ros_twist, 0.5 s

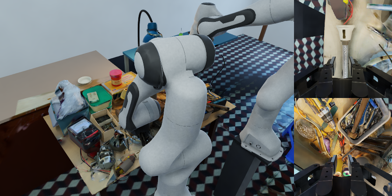R 460 -200 318, 12 12 -99, -71 70 0, 23. L 284 229 52, -18 -2 -98, 97 13 -18, 26. Camera -318 644 931, 64 -45 -62, -57 -82 0

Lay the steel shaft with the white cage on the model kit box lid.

right_twist: {linear: {x: 0.000, y: 0.000, z: 0.000}, angular: {x: 0.00, y: 0.00, z: 0.00}}
right_gripper: {position: 0.023}
left_twist: {linear: {x: 0.000, y: -0.001, z: -0.017}, angular: {x: 0.00, y: 0.00, z: 0.00}}
left_gripper: {position: 0.026}
